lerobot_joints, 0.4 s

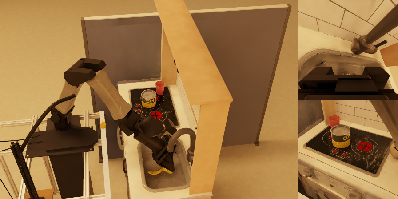R joints -34 117 64 14 -12 -40, 423 -279 27, 75 -26 -61, 1 -92 40, 28. Camera 229 -1079 1074, 11 75 -65, 99 -14 0
{"j1.pos": -34.3, "j2.pos": 117.1, "j3.pos": 64.2, "j4.pos": 14.4, "j5.pos": -11.9, "j6.pos": -39.8, "grip.pos": 38}

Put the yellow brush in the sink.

{"j1.pos": -34.4, "j2.pos": 117.0, "j3.pos": 64.6, "j4.pos": 14.0, "j5.pos": -12.1, "j6.pos": -39.9, "grip.pos": 75}
